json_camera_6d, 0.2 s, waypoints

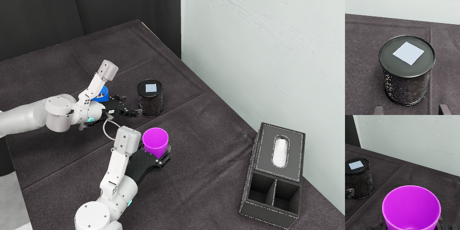R -42 78 743, 41 -51 76, 91 33 -27, 57. L -133 -31 943, 61 -12 78, 70 54 -47, 72. Camera 773, 0 -65 -76
{"right": {"position": [-0.042, 0.078, 0.743], "rotation": [0.107, -0.797, -0.594, 0.905, 0.325, -0.274], "gripper": 0.057}, "left": {"position": [-0.133, -0.031, 0.943], "rotation": [0.363, -0.835, -0.413, 0.703, 0.537, -0.467], "gripper": 0.072}}

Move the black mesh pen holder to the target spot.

{"right": {"position": [-0.033, 0.087, 0.732], "rotation": [0.112, -0.798, -0.592, 0.895, 0.340, -0.288], "gripper": 0.040}, "left": {"position": [-0.131, -0.036, 0.942], "rotation": [0.364, -0.830, -0.423, 0.702, 0.543, -0.461], "gripper": 0.072}}
